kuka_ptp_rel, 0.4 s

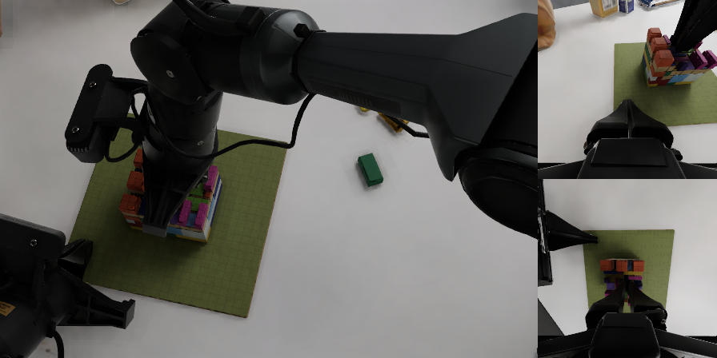R joints 59 122 -87 9 54 -25, 300 24 59, 1 17 -99, 88 -47 -7, 6. L joints -32 103 -15 1 -43 2, 271 132 13, 62 -39 -68, -54 -84 0, 0. Camera 8 -3 688, 39 -9 -92, -27 -96 -2

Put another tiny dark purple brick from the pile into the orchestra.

R: PTP_REL {A1 0.04, A2 -0.23, A3 0.35, A4 0.22, A5 -0.57, A6 0.34}
R: GRIP(19.8)
L: PTP_REL {A1 0.00, A2 0.13, A3 0.01, A4 0.01, A5 -0.13, A6 0.00}
